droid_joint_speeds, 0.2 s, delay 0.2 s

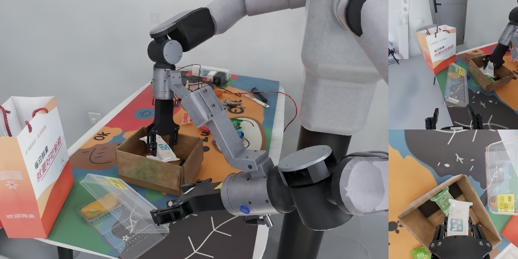R joints 76 2 -98 -65 5 8 62, 404 147 91, -2 29 -96, 59 77 22, 45. L joints 44 18 -59 -119 -14 25 -68, 268 432 193, 77 -30 -56, -39 -92 -4, 70. Camera 117 814 570, 25 -83 -50, -96 -28 0

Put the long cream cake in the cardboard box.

[-0.03, -0.04, -0.10, 0.09, 0.03, -0.05, -0.09, 0.43, 0.00, 0.00, 0.00, 0.00, 0.00, 0.00, 0.00, 0.00]
